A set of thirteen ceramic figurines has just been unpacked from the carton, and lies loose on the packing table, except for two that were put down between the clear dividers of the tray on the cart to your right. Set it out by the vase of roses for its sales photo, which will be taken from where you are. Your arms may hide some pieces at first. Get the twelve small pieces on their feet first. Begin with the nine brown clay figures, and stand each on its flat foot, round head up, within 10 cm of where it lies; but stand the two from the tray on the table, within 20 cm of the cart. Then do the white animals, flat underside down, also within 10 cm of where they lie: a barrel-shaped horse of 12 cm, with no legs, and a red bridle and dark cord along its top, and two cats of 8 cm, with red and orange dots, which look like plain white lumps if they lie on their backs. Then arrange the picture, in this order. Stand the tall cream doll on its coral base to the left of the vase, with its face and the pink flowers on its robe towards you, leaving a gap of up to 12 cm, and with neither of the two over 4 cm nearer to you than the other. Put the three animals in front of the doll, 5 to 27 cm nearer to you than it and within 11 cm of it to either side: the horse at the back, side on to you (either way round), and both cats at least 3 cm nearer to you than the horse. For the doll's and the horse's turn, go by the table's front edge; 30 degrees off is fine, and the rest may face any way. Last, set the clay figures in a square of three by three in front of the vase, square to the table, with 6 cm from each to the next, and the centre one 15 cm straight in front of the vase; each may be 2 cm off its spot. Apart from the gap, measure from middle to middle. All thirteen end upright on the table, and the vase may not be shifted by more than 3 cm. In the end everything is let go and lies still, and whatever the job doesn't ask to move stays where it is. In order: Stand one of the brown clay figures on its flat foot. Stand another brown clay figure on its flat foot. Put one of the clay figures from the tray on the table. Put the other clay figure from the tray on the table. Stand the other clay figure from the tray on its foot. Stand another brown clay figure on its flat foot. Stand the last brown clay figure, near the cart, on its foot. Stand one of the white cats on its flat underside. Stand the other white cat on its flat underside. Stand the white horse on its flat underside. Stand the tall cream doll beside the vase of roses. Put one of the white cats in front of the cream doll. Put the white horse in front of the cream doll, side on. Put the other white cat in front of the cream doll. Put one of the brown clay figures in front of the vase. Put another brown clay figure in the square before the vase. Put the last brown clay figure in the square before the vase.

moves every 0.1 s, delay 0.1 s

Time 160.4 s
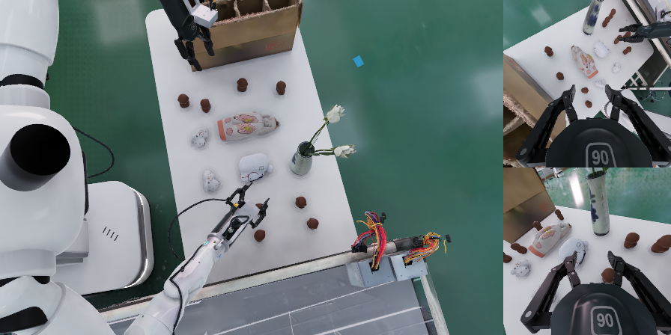C576 R506807313547551572574522436071e433727196 L465761400534584458455475414069e391659415

R470501521503493503500
R468503520503493503500e489509506
R470502520502492502500
R472502520502493503500
R471502520501491501500
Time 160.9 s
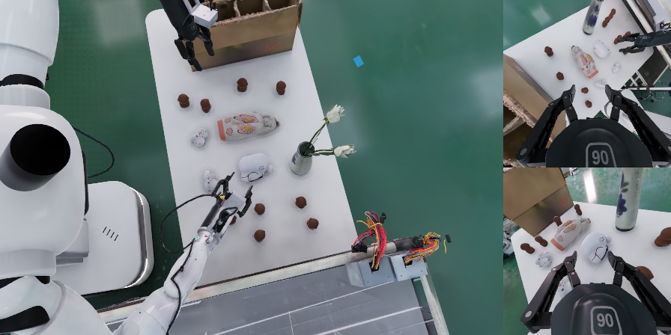C576 R491808323535549580580527447071e428731198 L465761400534584458455475414069e391659415

R471503520501491501500e496507509
R472504519500492501500
R470505519500491501500
R472504520500491501500
R474505520500493502500
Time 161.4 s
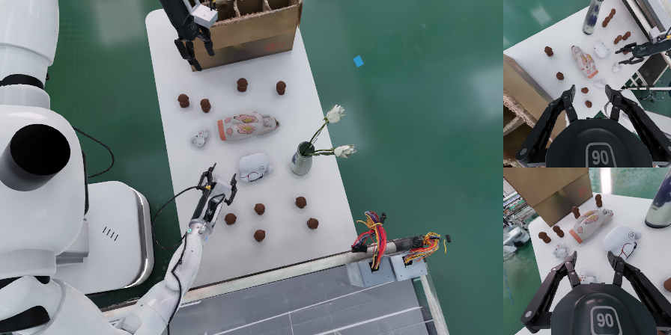C576 R476811332521550584587529461071e429733203 L465761400534584458455475414069e391659415

R473505520499493501500
R472506520498493501500
R475505521498493501500
R477504521499494500500
R487502513500497500500
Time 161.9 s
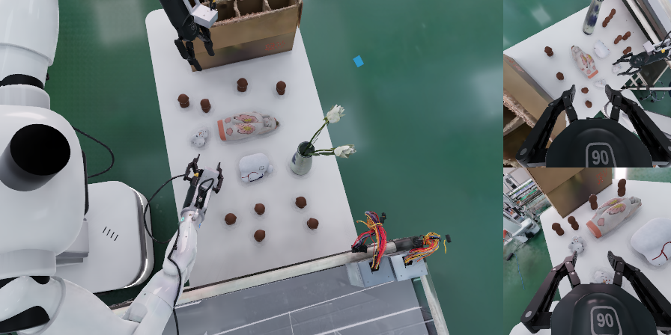C576 R462815342510553584590531470072e433733208 L465761400534584458455475414069e391659415

R489504510499498500500
R488505511
R487503513500498499500
R491500511
R493502507
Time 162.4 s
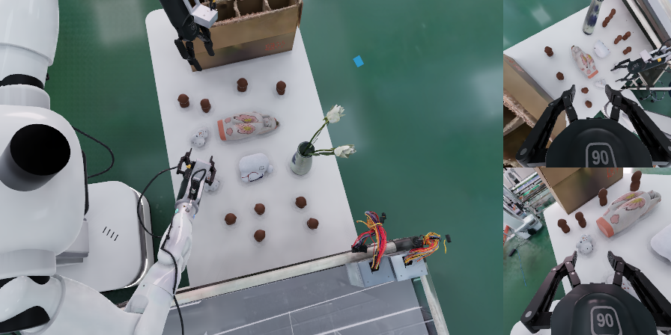C576 R456817347508553584591531472072e435734212 L465761400534584458455475414069e391659415

R493502506499499500500e507498505
R494502505e509497505
R497499507
R496499506
R495501505
